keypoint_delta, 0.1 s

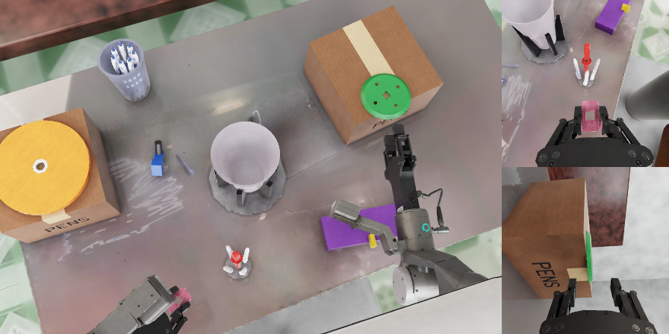R 253 918 325, -9 3 100, 7 -100 4, 44. L -109 832 38, 54 71 45, 63 1 -77, 21. Camera 1045, 0 96 28, 100 0 0

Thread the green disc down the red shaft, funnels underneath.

R504509503503492503495492498 L500500500486500517513500483
